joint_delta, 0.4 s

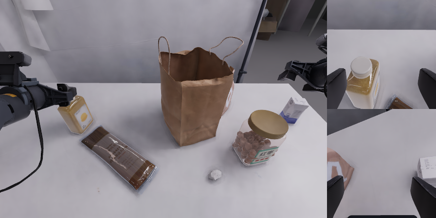R joints -5 97 -70 31 32 -19, 446 -393 198, 70 5 -72, -24 -92 -30, 77. L joints -3 70 -38 -14 2 13, 360 307 224, 88 -3 -47, -3 -100 0, 80. Camera 10 0 479, 74 3 -67, 3 -100 -2

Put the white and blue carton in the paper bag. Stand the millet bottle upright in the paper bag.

R462535523461454419507 L544549570689368314495
